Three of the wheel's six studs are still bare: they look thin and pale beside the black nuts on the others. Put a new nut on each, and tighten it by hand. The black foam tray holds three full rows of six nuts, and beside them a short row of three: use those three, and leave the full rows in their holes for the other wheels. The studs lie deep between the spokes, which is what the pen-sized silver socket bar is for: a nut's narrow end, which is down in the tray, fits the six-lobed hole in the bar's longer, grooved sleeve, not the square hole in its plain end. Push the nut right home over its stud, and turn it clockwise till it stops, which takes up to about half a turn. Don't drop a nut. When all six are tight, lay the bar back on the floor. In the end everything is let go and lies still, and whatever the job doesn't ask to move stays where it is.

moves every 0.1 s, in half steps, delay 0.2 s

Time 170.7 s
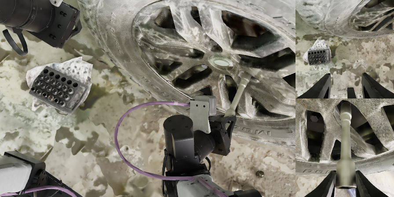C569 R549684308564540566572440466021 L465625335526588539583500445035

R480474532561492606490
R485470529556496595490
R491468523548498574490
R496470519538500556490
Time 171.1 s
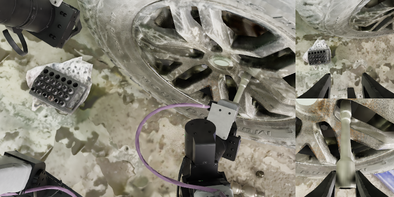C569 R548685309547549574588478458021 L465625335526588539583500445035

R497470518531500537490
R497470518527502530490
R497470518525502524490
R497468518524504523490
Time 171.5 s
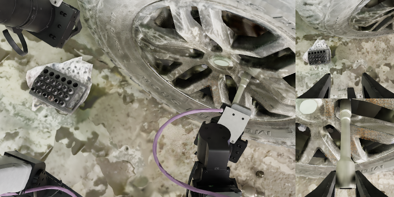C569 R548685309537550578591498458021 L465625335526588539583500445035

R499468517523504521490
R497468518523504521490
R499470517522504519490
R499470517520504516490
